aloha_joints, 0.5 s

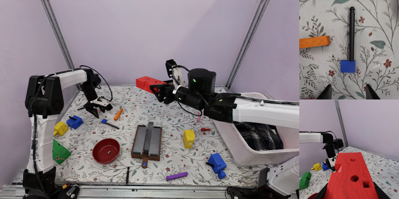R joints 55 85 65 11 8 12, 294 -14 328, 68 72 -14, 70 -69 -17, 60. L joints -7 130 110 -78 13 106, 397 308 63, -17 -20 -96, -91 41 7, 50. Camera -172 9 649, 77 2 -64, 2 -100 -1
[-0.120, 2.273, 1.915, -1.370, 0.230, 1.857, 0.53, 0.955, 1.487, 1.142, 0.186, 0.140, 0.203, 0.63]

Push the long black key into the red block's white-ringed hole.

[-0.127, 2.255, 1.766, -1.208, 0.244, 1.862, 0.52, 0.955, 1.487, 1.142, 0.186, 0.140, 0.203, 0.21]
